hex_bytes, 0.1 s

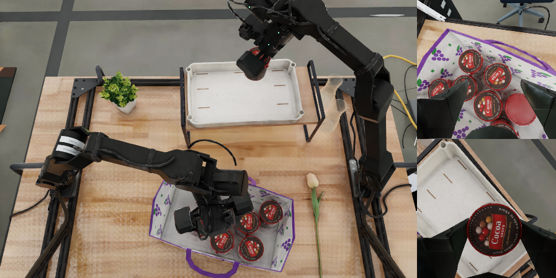R 124 767 579, -24 95 20, 64 0 77, 65. L 19 876 147, 27 85 -45, -95 15 -28, 78. Camera 1025, -1 91 41, 100 1 0

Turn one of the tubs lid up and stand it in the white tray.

8008008008008008005D28018198797437B385A0A0
